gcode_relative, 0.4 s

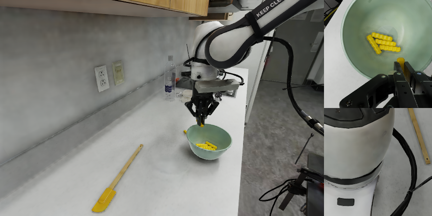R 578 36 118, -11 9 -99, 62 78 0, 9. Camera 362 540 456, 56 -68 -47, -77 -64 1

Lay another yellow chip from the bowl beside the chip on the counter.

G91 G1 X18.5 Y-53.4 Z3.3 A-0.1 B0.0 C5.6 S0.4
